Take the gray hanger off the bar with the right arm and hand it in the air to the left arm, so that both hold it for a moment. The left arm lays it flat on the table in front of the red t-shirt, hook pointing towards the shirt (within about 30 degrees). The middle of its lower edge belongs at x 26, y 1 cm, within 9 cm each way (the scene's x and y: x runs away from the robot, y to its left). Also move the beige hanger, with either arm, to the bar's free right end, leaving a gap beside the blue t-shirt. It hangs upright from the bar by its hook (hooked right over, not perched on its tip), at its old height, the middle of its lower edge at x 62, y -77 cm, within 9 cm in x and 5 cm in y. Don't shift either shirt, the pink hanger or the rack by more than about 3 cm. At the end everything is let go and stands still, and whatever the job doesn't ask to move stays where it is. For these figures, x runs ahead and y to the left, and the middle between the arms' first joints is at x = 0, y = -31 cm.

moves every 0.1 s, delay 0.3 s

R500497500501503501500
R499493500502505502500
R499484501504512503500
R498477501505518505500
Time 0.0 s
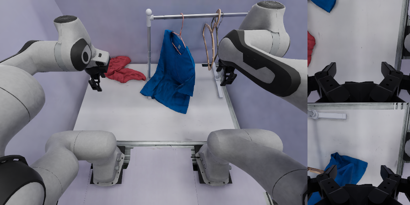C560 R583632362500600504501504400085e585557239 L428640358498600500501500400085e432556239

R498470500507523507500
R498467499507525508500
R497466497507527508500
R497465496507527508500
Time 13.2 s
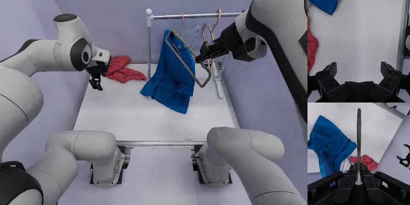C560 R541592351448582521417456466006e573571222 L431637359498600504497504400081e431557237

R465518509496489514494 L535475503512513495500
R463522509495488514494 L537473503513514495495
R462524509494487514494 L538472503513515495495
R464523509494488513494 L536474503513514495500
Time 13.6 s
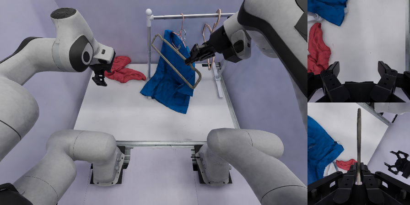C560 R531596352436577510428445458006e578565228 L439629360502599515486515402073e428561231

R463526510493488513494 L537473503513515495495
R462529511492487513494 L538472503514515495495
R465526511492488512494 L536474503512514496500
R464528512491488512494 L536475502512514496495
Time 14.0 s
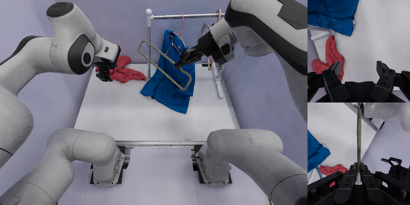C560 R522602353428570496440435453006e582558237 L449621362508596526475527407067e423564226

R463528514491488512494 L535475502511514496495
R465526513491488511494 L532477503511513496500
R467524512491489510494 L526482502508510496500
R471520511492490509494 L519487502506507497500
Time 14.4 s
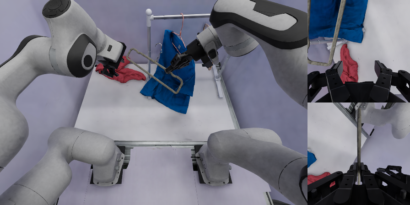C560 R513611354424561480453426451006e584552251 L459613363515592536464539415059e419567224

R475515509493491508494 L514491502504505498500
R478511507494493507494 L511493502503505498500
R481508506495495507494 L510495501503504498500
R484505504496496506494 L510496501502504498500
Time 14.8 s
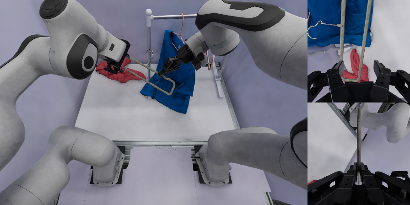C560 R505619356423554467464420452006e583548266 L465608363520588542458547422057e416568223

R486504503496497505494 L508497501502503498500
R487503502496497505494 L507498500501503499500
R487503502497497505494 L506498500
R487504502497497505494 L506499500
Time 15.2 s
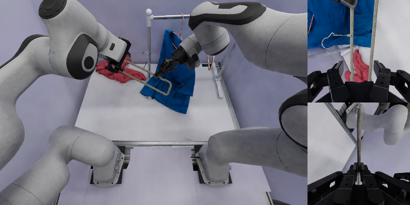C560 R501622358423550461470417454006e581547276 L467606363522587543457548424057e415568223

R488504502497498504494 L506499500
R490502502497499504494 L505499501
R492500501498500503494 L503499501
R493499501498500503494 L502500501
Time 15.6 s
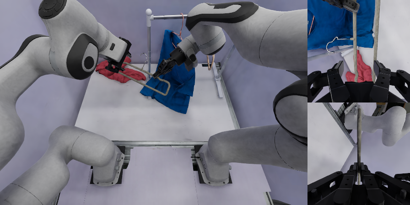C560 R499624358423547457473415454006e581547280 L467606363522587544456549425057e415568223

R494498500498500503494
R494498500
R495499500
R497500500
